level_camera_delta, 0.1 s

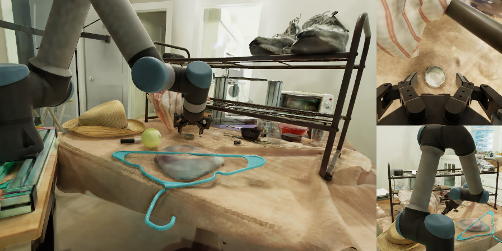R 24 196 752, -2 77 64, 100 -1 4, 70. Camera 232, 2 23 97, 100 -8 0

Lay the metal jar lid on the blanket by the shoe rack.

R497505506500500501500
